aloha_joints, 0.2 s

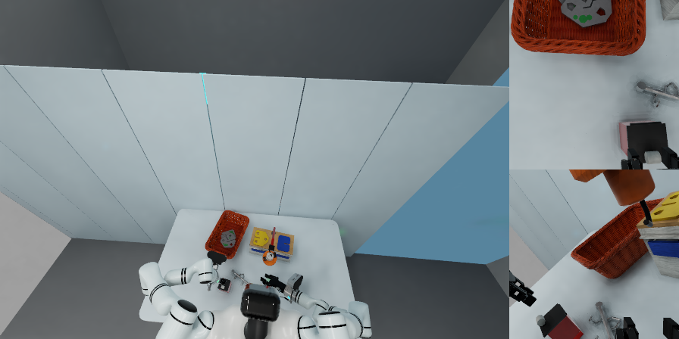R joints 13 92 -166 -67 -148 37 -145, 260 -50 97, 47 80 -37, 59 -60 -54, 37. L joints -30 -80 137 126 -45 -85 -63, 220 199 132, 14 -4 -99, -23 -97 1, 33. Camera -67 14 1340, 68 2 -73, 5 -100 2
[-0.524, -1.393, 2.387, 2.200, -0.781, -1.478, -1.104, 0.54, 0.223, 1.610, -2.896, -1.163, -2.585, 0.653, -2.532, 0.59]

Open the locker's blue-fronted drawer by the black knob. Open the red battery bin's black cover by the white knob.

[-0.653, -1.479, 2.359, 2.077, -0.953, -1.578, -1.132, 0.55, 0.190, 1.602, -2.894, -1.104, -2.551, 0.737, -2.409, 0.59]
